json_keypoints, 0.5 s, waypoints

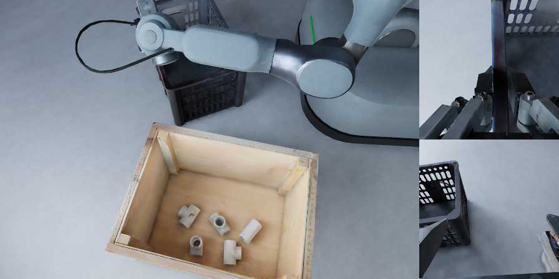R 302 -332 398, 79 21 -57, 27 -96 2, 101. L 538 59 215, 29 -63 -72, -91 -41 -1, 14. Camera 306 713 862, 5 -45 -89, -100 -6 -2
{"right": {"points": [206.9, -357.2, 466.6, 285.5, -273.3, 396.9, 318.4, -390.1, 399.1]}, "left": {"points": [503.3, 134.7, 301.1, 522.5, 51.8, 214.9, 553.5, 65.5, 215.2]}}

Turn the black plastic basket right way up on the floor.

{"left": {"points": [508.4, 134.5, 300.7, 533.9, 53.9, 214.9, 552.2, 62.0, 215.1]}}
